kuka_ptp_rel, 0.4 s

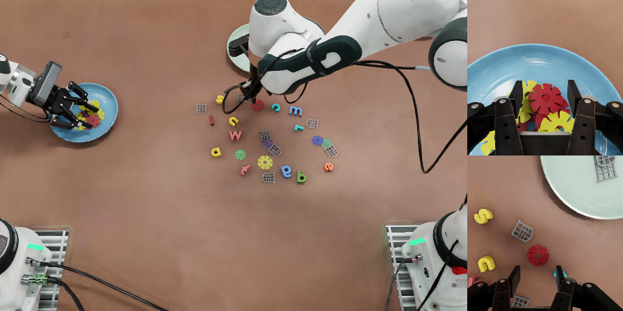R joints 26 33 18 -112 -16 141 25, 444 -100 59, 0 -1 -100, 48 -88 1, 53. L joints 54 39 -46 -140 -33 141 143, 394 389 31, -18 -77 -62, -98 22 1, 53. Camera -214 -5 1083, 42 -1 -91, -2 -100 0

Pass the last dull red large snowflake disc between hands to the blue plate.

R: PTP_REL {A1 0.60, A2 1.89, A3 -0.73, A4 0.50, A5 -0.62, A6 1.39, A7 0.42}
R: GRIP(52.7)
L: PTP_REL {A1 -0.06, A2 -0.35, A3 -0.02, A4 -0.38, A5 0.02, A6 0.20, A7 -0.06}
L: GRIP(53.4)
